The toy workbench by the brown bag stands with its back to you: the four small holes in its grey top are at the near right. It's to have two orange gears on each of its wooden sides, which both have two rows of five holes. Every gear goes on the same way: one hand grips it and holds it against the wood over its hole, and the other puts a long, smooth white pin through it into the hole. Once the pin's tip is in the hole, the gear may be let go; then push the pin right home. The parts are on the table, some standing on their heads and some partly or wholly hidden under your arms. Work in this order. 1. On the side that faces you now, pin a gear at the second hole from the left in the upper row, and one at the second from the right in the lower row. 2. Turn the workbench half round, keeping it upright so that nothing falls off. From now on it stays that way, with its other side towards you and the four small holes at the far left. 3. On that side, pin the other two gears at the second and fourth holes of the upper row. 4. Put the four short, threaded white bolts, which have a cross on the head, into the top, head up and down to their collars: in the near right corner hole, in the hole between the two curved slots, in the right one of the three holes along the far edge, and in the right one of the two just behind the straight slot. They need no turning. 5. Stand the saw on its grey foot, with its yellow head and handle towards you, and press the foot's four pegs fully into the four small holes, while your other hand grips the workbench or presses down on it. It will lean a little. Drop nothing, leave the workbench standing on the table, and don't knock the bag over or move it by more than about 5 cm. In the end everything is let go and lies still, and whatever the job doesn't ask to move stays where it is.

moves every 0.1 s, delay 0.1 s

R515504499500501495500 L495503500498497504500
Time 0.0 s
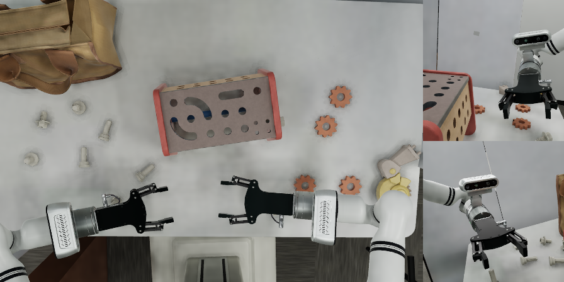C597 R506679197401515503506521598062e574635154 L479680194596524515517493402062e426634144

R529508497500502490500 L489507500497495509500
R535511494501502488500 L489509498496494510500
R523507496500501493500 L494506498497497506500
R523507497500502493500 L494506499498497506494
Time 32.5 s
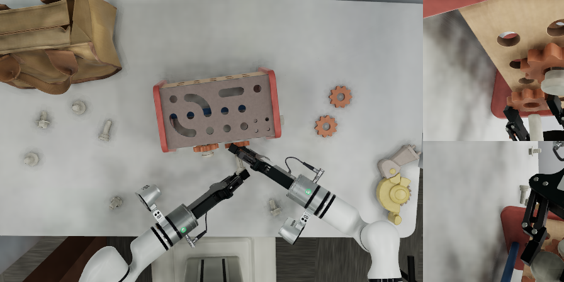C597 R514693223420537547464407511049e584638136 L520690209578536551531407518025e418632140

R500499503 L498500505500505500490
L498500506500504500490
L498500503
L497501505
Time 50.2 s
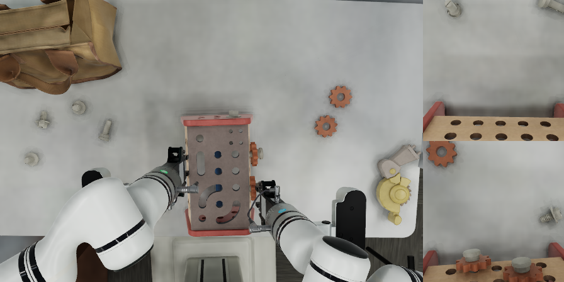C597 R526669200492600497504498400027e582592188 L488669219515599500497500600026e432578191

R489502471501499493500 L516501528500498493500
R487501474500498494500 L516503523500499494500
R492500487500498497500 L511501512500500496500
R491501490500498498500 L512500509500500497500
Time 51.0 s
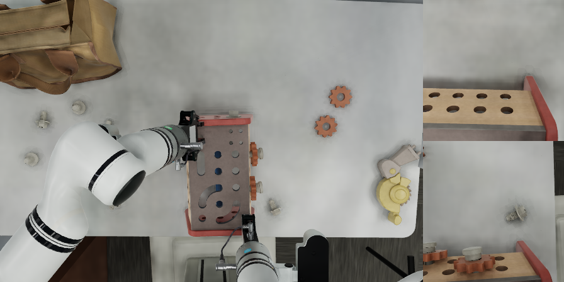C597 R519671184504600497504497400027e568592191 L496671234527596501496500600026e441584191

R494500495500499499500 L509499506500500498500
R496500496 L507499504
R496500496500500498500 L507499504500500498500
R496500496e489504499 L507499504
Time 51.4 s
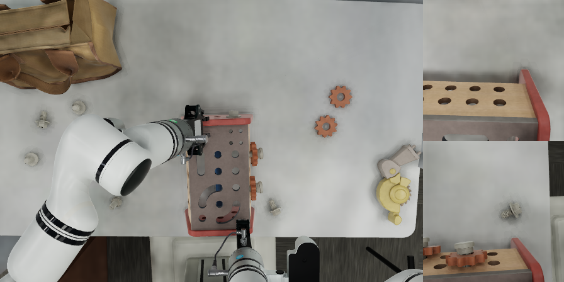C597 R517671182506600497504497400027e564593191 L498671236528596502496500600026e445584192

R495500495 L506500504500500498500
R495500496501500499500 L506499504
R497500499 L504499502
L504498500
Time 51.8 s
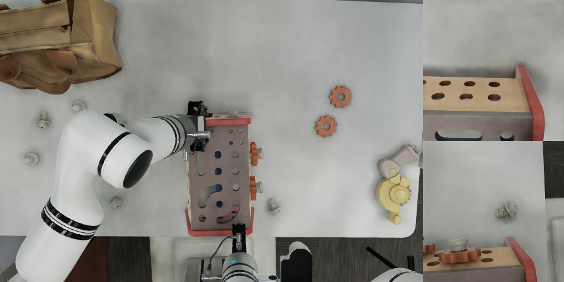C597 R516671180507600497504497400027e561594191 L500671238530596502496499600026e447585191

L503498500
L502498500
hold
hold
hold
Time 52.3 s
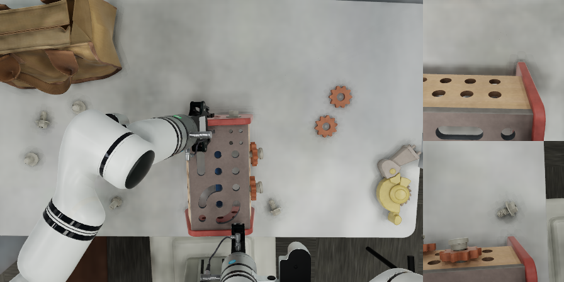C597 R515671180508600498504497400027e560594191 L501671237530595502496500600026e448585191

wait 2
R501505500 L502506501
R501511501499501501500 L505512502500501499500
R500510500499501501494 L505511500499501499494
R500507499500501500494 L504507498499500500494
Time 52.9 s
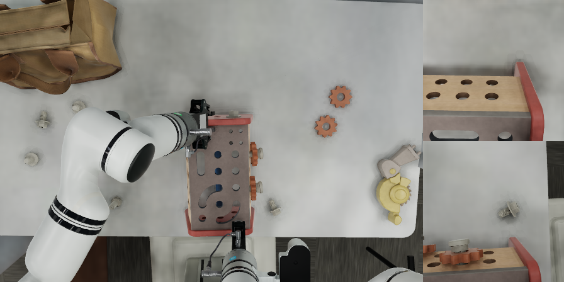C597 R516674181507600497504497400026e561595191 L501673238531595501496500600025e450586191

R499504499500500500486 L503504498500500500486
R499502499499500501489 L501502499500500500489
R499501499499500501493 L498502501500500500493
L498501500
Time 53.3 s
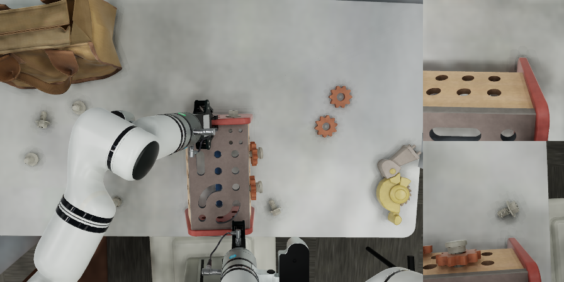C597 R516675180507600497504497400013e561596190 L502674238532595501496500600013e452587191

L498501500
hold
R500500501500501500487 L498501500500500501487
R500500501500501500487 L499501500500500501487
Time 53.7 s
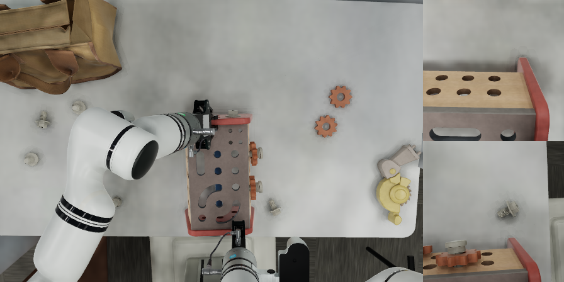C597 R516675180507600497504497400013e561596190 L502674238532595501496500600013e452587191

R500500500500500500488 L498501500500500501488
hold
hold
R500497501 L499498500
R500494500 L499495500
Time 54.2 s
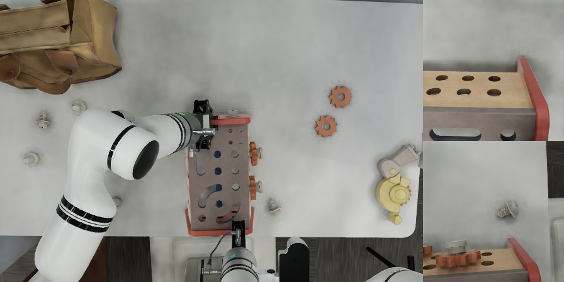C597 R516675180507600497504496400013e561596190 L502674238531595501496500600013e452586191

R503493503501497500490 L496494501500497500490
R507494506501494500490 L493494503501494500490
R511496512500488500490 L487496504501488499490
R515498516500484500490 L482497504500484499490
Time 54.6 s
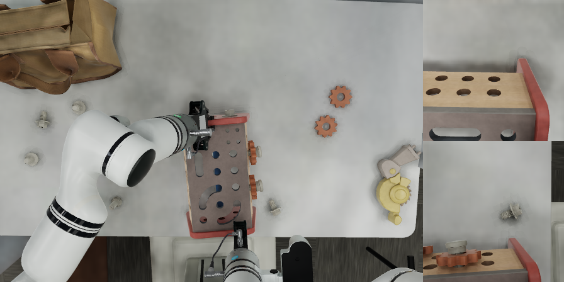C597 R518673181508600497512496401013e563594191 L500673238530595503488500599013e446586191

R515499518501484501490 L481497503500483499490
R516499519501484500490 L482497502501483499490
R515499521501483500490 L483497501501483499490
R514499522501483500490 L483497500501483500490
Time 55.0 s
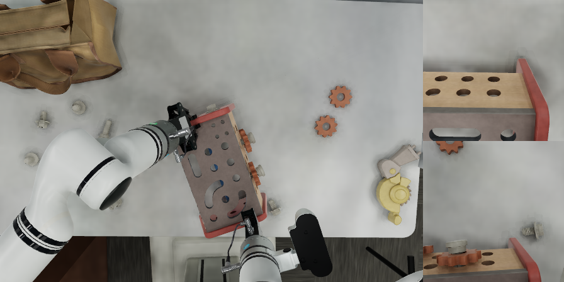C597 R524673188508600499538496408013e569592191 L492673238528595511463501593013e433586190

R513499523500484500490 L484496499501483500490e478502494
R512499524500484500490 L485496498501483499490e480503494
R511499523501484500490 L487498496501483499490
R510499524501484500490 L488497495501483499490
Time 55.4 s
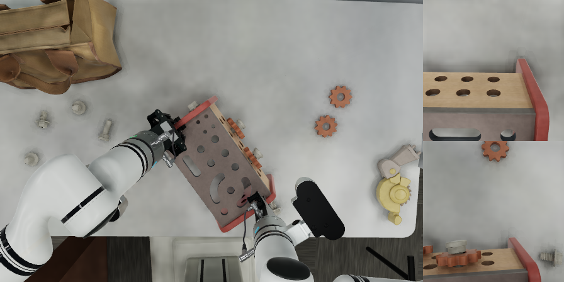C597 R529673197508600501561496421013e574590191 L484673236524595518439500579013e424586188

R509499526501483500490 L488497495501483499490
R508499526500483501490 L489497495501484500490
R506499526500484500490 L491497494500484500490
R505498525500484500490 L491497493501484500490
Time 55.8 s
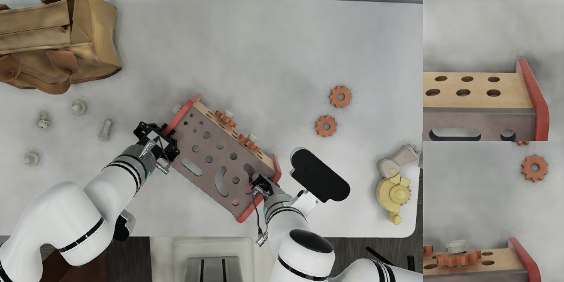C597 R532673208507600503580496440013e577588190 L479673233518595524420500560013e419584186

R503498526501483500490 L492497491501483500490
R502499526501484500490 L493497491501483500490
R501498527500483500490 L494498491500483500490e500506499
R499499526500483500490 L495498490500484500490e501508499
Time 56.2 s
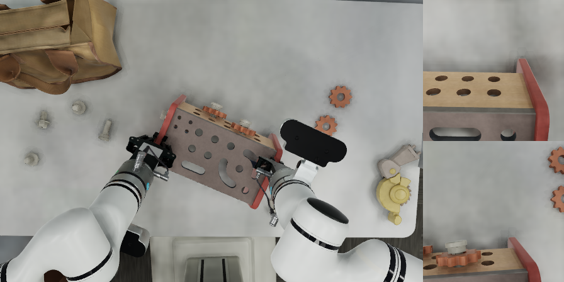C597 R533673219506600505593497464013e575587191 L475673229511595529407500536013e418584186

R498499525500483500490e489502502 L497499488500484500490
R497499525500483500490 L497499488500483500490
R496499525501483499490 L499499489500483501490
R495499523501485499490 L500499490500485501490
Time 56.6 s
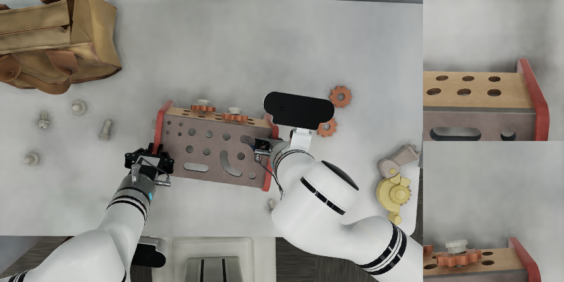C597 R532673230503600507599497490013e571587192 L473673225504595530401501510013e420587186

R496500514500491500490 L501499493500491501490
R496501511500493500490 L501500494500493501490
R496501512500491500490 L501501493500492500490
R497500508500494499490 L501500495500495500490
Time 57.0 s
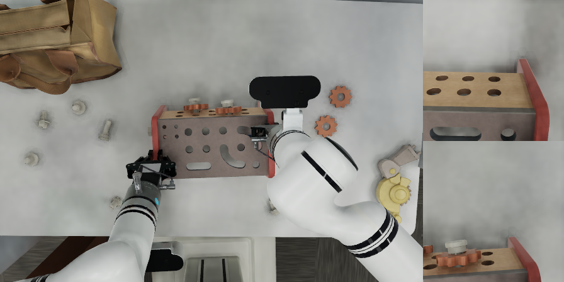C597 R530673236502600507600497506013e565586192 L473673222499595531400501494013e423588187

R499501503 L501501498
R500502501 L501502499
R501502501501500500505 L502502499500500500505
R501502501 L502502500
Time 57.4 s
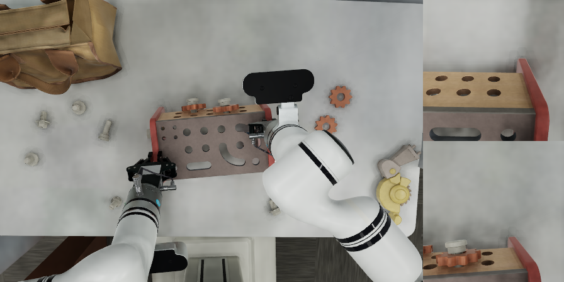C597 R530674238503600507600497509013e562586192 L473674221497595531400500491013e424589187

R502500501500500500514 L502501500500500500514
R501499502500500500506 L502499500500500500506
R500497501500500500510 L502497499500500500510
R498496500500500500506 L502496499500500499505
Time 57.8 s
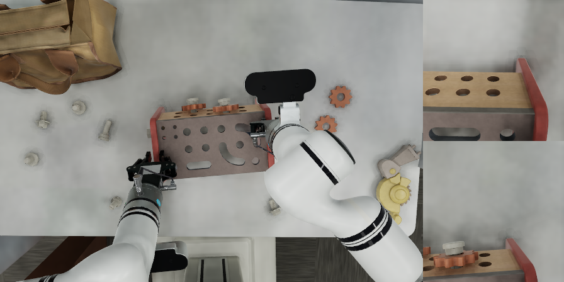C597 R530674238503600508600497509022e563586192 L473674221497595531400499491022e424589187

R499490499500500500505 L503491499
R499486499 L502486501
R499491500 L502490501
R499497500 L501496501
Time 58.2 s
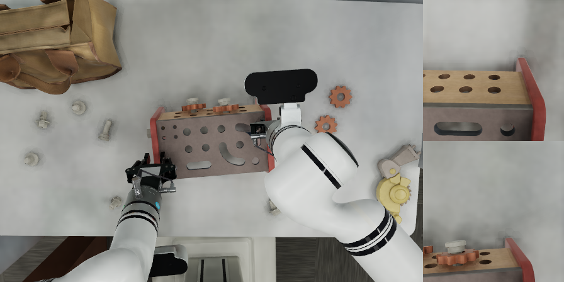C597 R530671238503600508600496509027e563585193 L473671221497595531400500491025e424587188

L502498500
L502498500
L502498500
L502499500
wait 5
R512494494504499501500 L498498499500506502500
R525488489509498502500 L495497499500511503500
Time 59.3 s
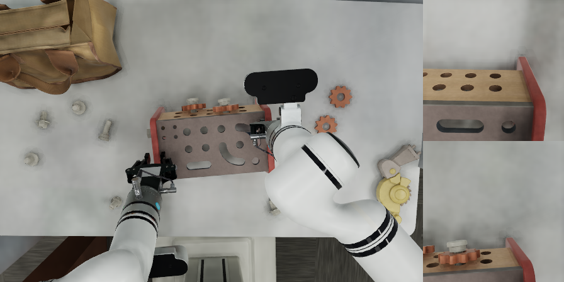C597 R530670237502600509599497510027e566584192 L474670221498595531400500493025e424587188

R536487490511499501500 L494497500500511504500
R537495491511500501500 L492497499500512504500
R535503489511499502500 L493496499501515504500
R530505491508499501500 L493497499501511504500
